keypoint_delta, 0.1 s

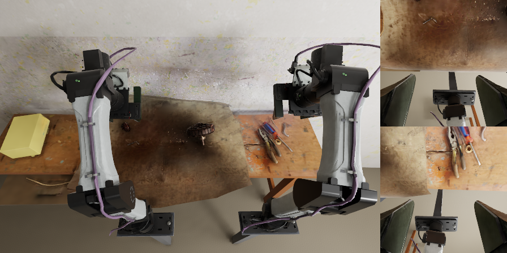R 313 523 401, -1 87 49, 100 1 1, 87. L -229 522 398, -2 87 48, 100 1 1, 87. Camera 834, -2 82 57, 100 2 0

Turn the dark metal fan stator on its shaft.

R496511503508496502482496511 L504505504467497499547502502
